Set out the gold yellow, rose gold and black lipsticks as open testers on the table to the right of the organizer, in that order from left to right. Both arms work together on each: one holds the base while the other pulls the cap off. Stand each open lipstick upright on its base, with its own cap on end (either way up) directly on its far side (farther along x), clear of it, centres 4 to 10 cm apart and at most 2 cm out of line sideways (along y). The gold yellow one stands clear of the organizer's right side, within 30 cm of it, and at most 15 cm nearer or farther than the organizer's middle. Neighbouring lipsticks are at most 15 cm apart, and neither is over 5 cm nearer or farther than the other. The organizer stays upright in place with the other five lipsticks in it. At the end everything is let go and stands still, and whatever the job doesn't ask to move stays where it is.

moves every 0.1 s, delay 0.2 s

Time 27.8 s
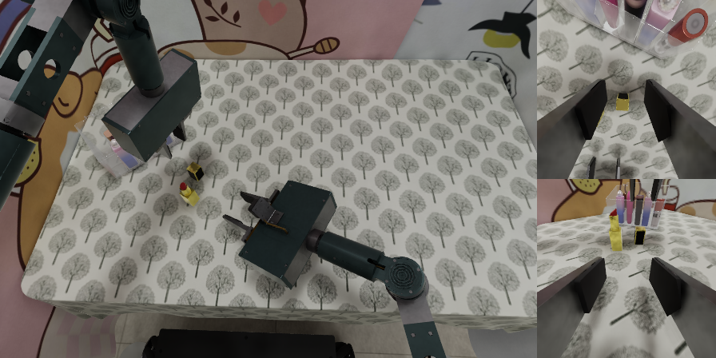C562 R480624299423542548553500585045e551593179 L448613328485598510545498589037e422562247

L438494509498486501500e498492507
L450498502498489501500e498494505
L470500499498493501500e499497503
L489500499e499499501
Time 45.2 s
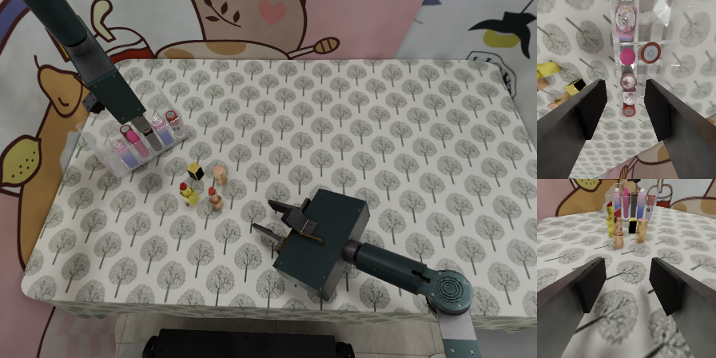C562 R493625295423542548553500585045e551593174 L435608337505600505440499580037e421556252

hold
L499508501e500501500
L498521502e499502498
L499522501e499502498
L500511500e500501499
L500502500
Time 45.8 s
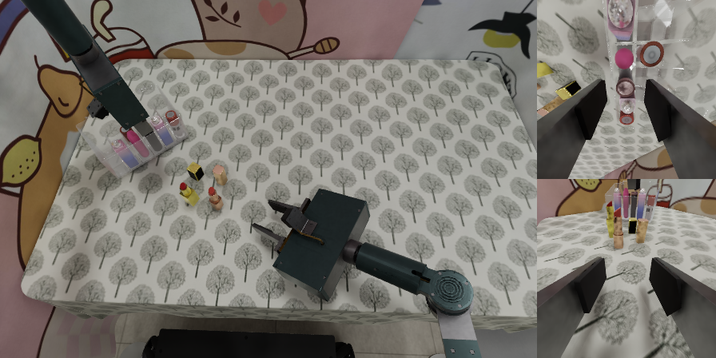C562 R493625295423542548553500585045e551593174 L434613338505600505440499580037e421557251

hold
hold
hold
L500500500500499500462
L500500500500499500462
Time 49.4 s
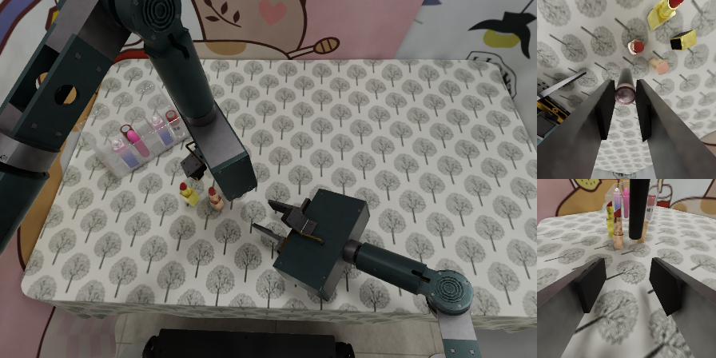C562 R493625295423542548553500585045e551593174 L481607304506600505452499587019e421566245

hold
hold
hold
hold
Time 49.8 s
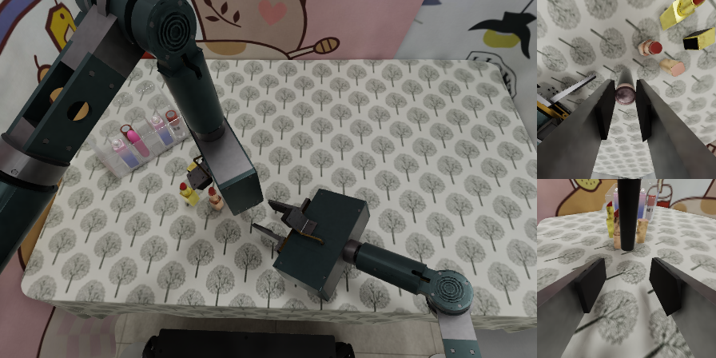C562 R493625295423542548553500585045e551593174 L483609301505600503453500588019e420567244

L500508500e499503497
L500522500e499508492
L500524499e499508491
L500512499e500505495
L500503499
hold
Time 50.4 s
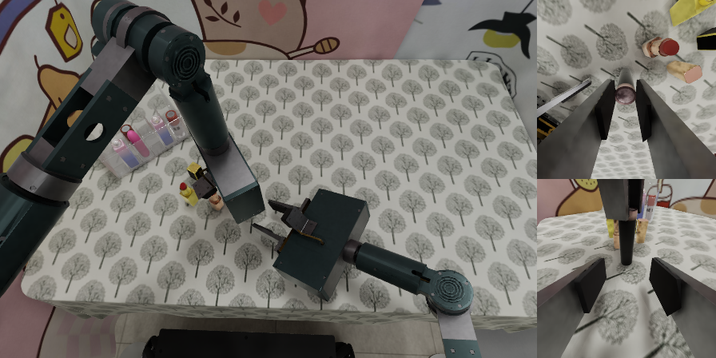C562 R493625295423542548553500585045e551593175 L483616300505600503453500588019e420568242

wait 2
R488506507e500501508
R466519519e500502523
R463520519e500502525
R481509508e500501513
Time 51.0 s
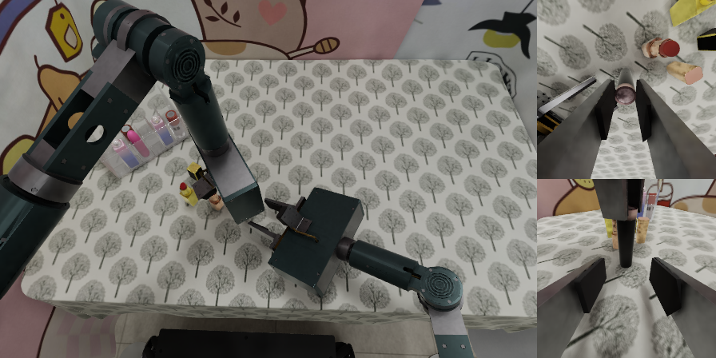C562 R489627298423542548553500585045e551593176 L483616300505600503453500588019e420569242

R496501501
hold
hold
hold
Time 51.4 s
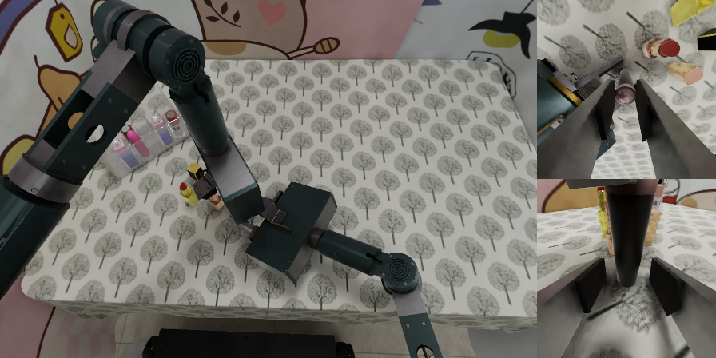C562 R482631302423542548553500585045e551594182 L483616300505600503453500588019e420569242

R500500500500500500460
R500499501500500500460
R500500500500500500477
R500500500500500500482
R500500500500500500482
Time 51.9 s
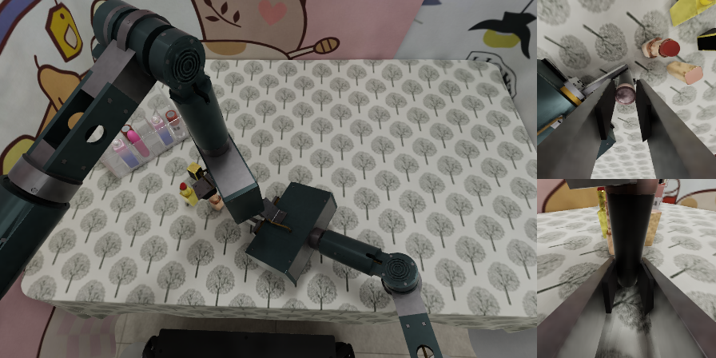C562 R482631302423542548553500585019e551594182 L483616300505600503453500588019e420568242

R500500500500500500482
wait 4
L500487501e499497504
L500464501e499490513
L500461501e499488514
L501479502e499494507
L500496502
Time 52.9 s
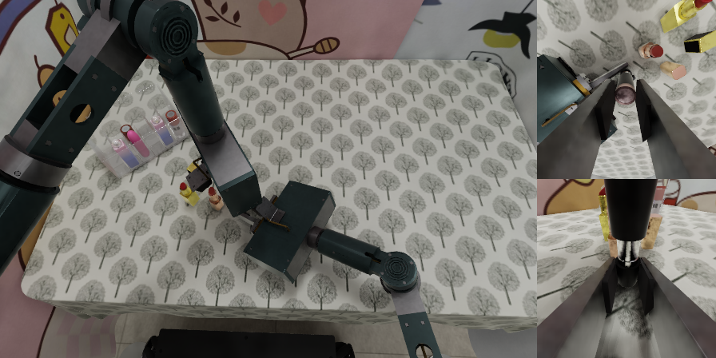C562 R482630302423542548553500585019e551594182 L483607300505600503453500588019e420566244

hold
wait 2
R500500500500500500527
R500500500500500500527
R500500500500500500517
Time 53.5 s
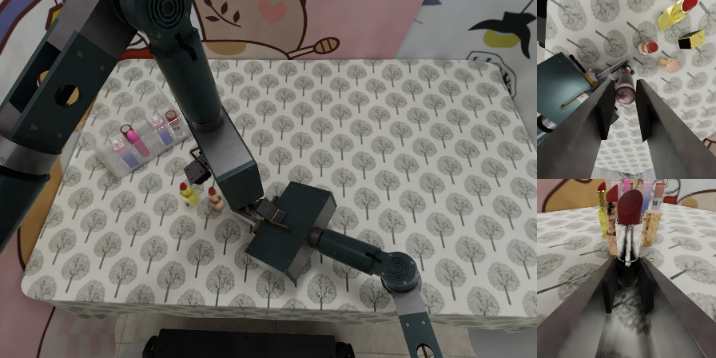C562 R482631302423542548553500585023e551594182 L483604300506600503453500588019e421565246

hold
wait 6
R510492496e500500494
R533476485e500498479
R549467474e500497469
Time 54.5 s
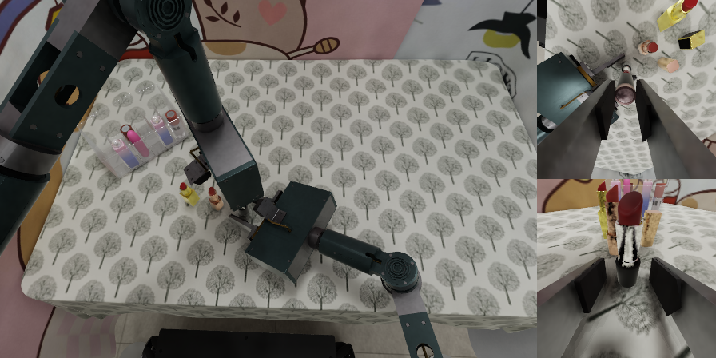C562 R483630301423542548552500585045e551593181 L483604300506600503453500588019e421565246

R540476477e500497474
R517492490e499498489
R504500498
hold
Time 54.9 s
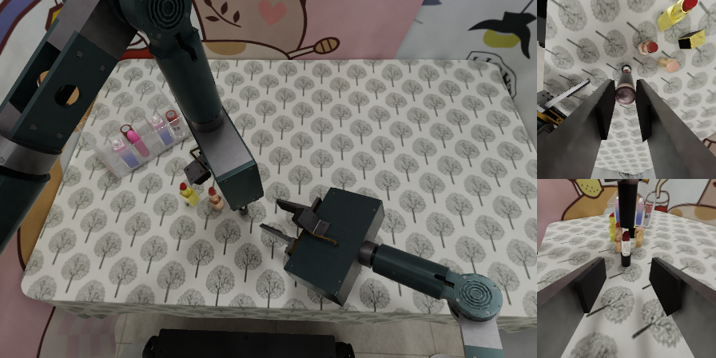C562 R498619293423542548553499585045e550593173 L483604300506600503453500588019e421565246

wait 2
L500501508e499496505
L501504527e499484516
L500504540e500474523
L498501532e499478519
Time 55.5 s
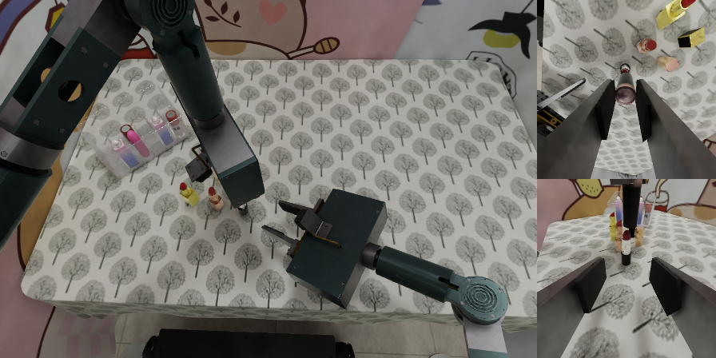C562 R498619292423542548553499585045e550592172 L484605303506600503453500589019e421563248

L498499513e499491508
L499499503
hold
hold
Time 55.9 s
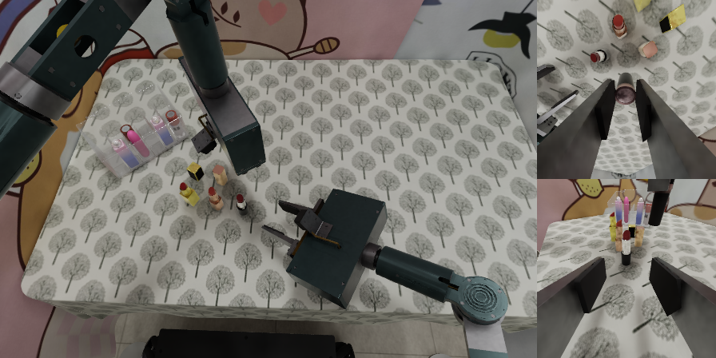C562 R498619292423542548553499585045e550592172 L484606313505600503453500588019e421556254

hold
L501517501e499506496
L501551501e499514489
L499558498e499516487
L498529496e499509493
L500505498
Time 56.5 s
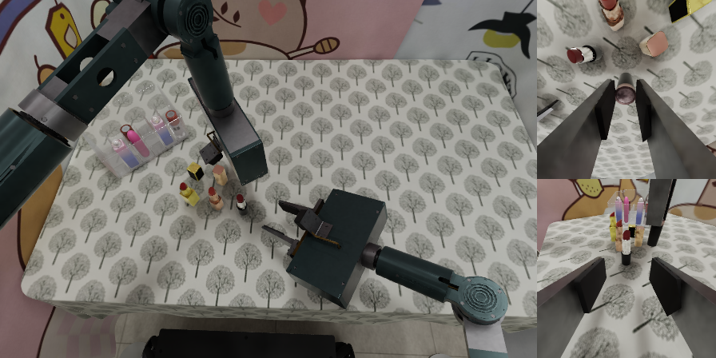C562 R498619292423542548553499585045e550592172 L484619314506600503453500588019e421558252

hold
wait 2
L500500500500500500517
L500500500500500500517
L500500500500500500510
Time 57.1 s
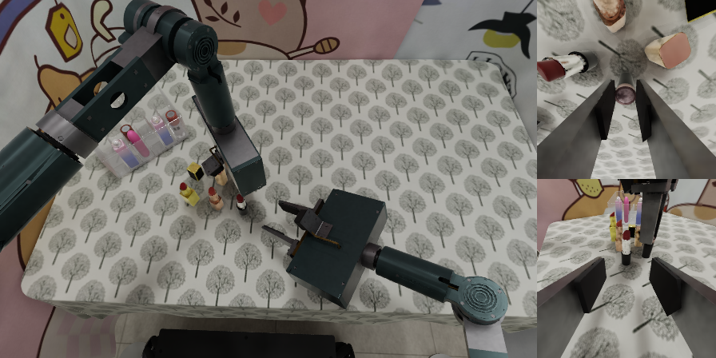C562 R498619292423542548553499585045e550592172 L483623314505600503453500588022e420560251

hold
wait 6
L499486499e499501500
L498457497e500497502
L495438495e501494504
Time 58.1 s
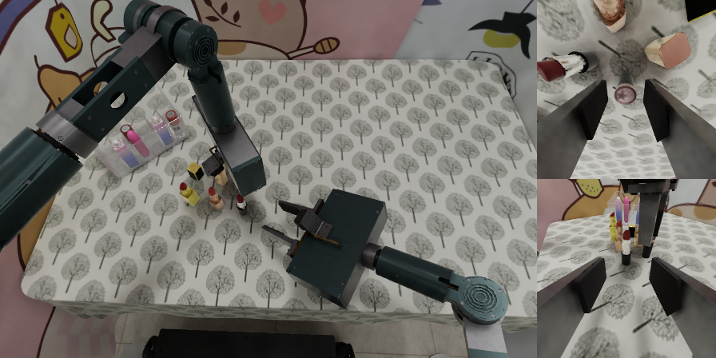C562 R498619292423542548553499585045e550592172 L483622313505600503453500588035e421560251

L495449496e500495504
L499479499e500498501
L500496501
hold
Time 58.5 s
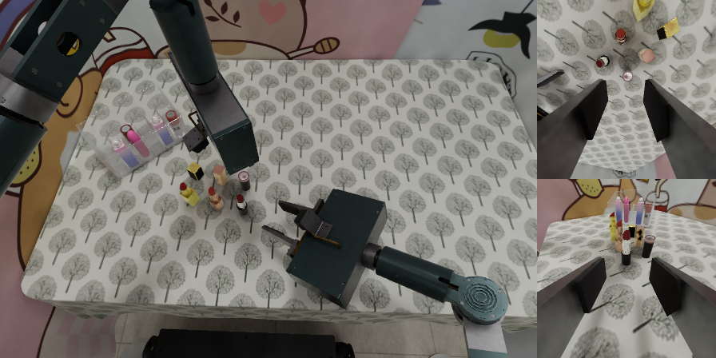C562 R498619292423542548553499585045e550592172 L481602312505600503453500588035e421558252

hold
hold
hold
hold
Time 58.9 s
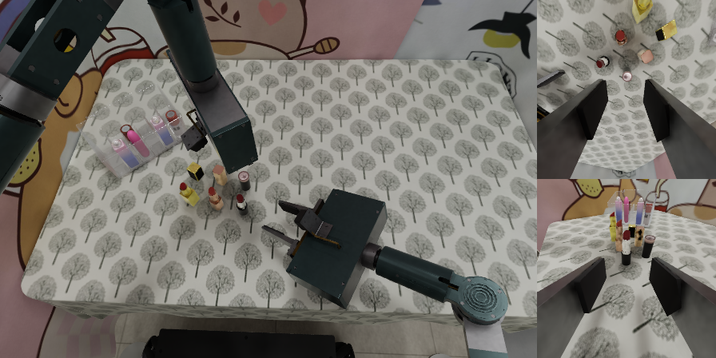C562 R498619292423542548553499585045e550592172 L481602312505600503453500588035e421557252

hold
hold
hold
hold
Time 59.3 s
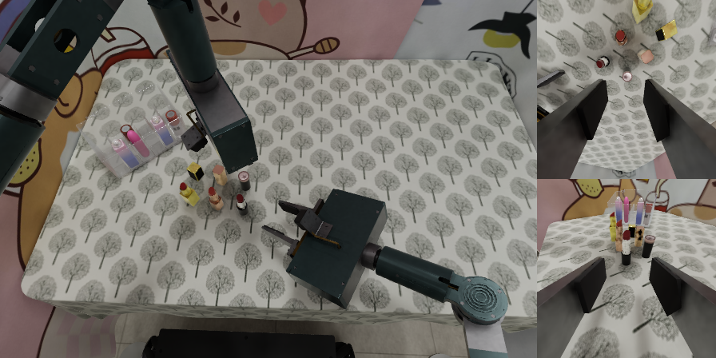C562 R498619292423542548553499585045e550592172 L481602312505600503453500588035e421557252

hold
hold
hold
hold
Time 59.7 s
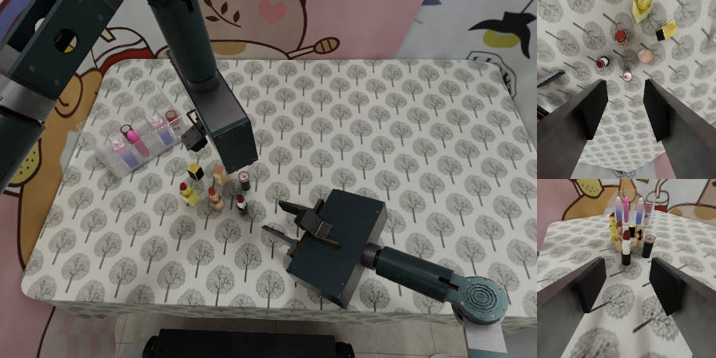C562 R498619292423542548553499585045e550592172 L481602312505600503453500588035e421557252

done
